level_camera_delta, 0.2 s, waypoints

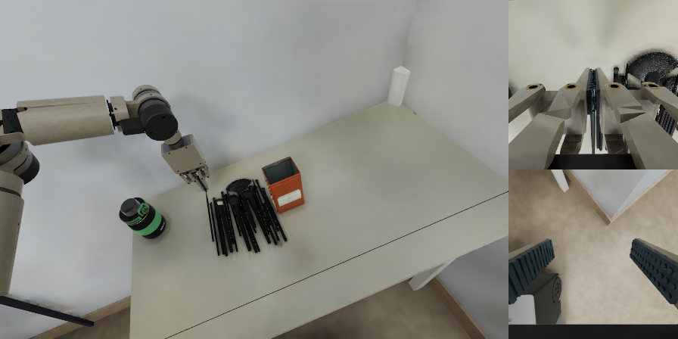R 460 841 -101, 14 95 29, 93 -2 -38, 76. L -285 543 425, -3 100 2, 97 2 25, 2. Base. Head 25 53. Camera 607, -18 75 63, 97 23 0

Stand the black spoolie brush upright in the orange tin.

R500500500 L515461510521510524498 B500500500 E499500
